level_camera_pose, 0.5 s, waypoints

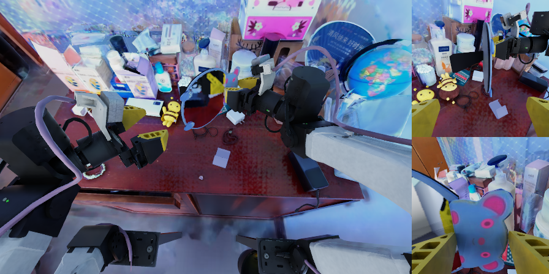R 74 363 347, -71 19 67, 70 20 68, 55. L -124 318 203, 75 22 63, 67 -22 -71, 92. Camera 556, -2 88 47, 100 2 0
R519591337429519567570520568055 L469579301575522563567478429092

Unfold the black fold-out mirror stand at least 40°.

R516591336431525568572511569014 L452576299557541571581483444092
